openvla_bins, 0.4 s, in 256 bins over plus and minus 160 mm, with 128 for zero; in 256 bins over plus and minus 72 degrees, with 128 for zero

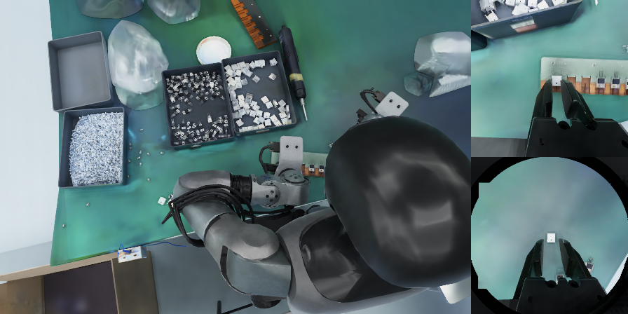R 342 -75 771, 36 -12 92, 71 68 -19, 24. L 118 21 753, 3 -26 97, 100 7 -2, 13. Camera 756, 0 -27 -96

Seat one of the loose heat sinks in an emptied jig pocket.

128 128 128 128 128 128 75 128 129 129 128 128 128 0
